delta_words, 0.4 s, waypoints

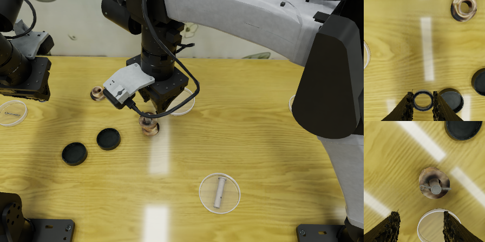R -56 448 329, -13 99 -9, -67 -2 74, 41. L -287 442 346, 1 98 20, 100 0 -8, 20. Camera 564, 0 84 54, 100 0 0

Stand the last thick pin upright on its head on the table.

R right 36 up 20 near 55 tipaway 13 ccw 13 tipright 1 close 14 L right 0 tipaway 0 close 20
